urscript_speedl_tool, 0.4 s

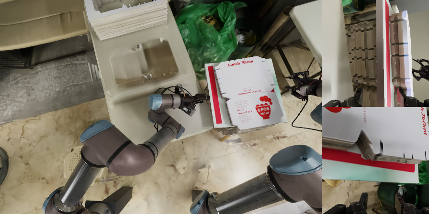R 660 925 382, -25 81 53, -9 -56 82, 49. L 217 963 301, 91 38 15, 38 -92 3, 59. Camera 1036, -3 96 26, 100 3 0

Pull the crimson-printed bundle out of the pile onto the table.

speedl(in_tool([-0.011, -0.038, 0.035, -0.13, 0.17, 0.15]), a=5) # right
rq_move(255) # right
speedl(in_tool([-0.002, 0.008, 0.051, 0.00, 0.00, 0.00]), a=5) # left
rq_move(87) # left
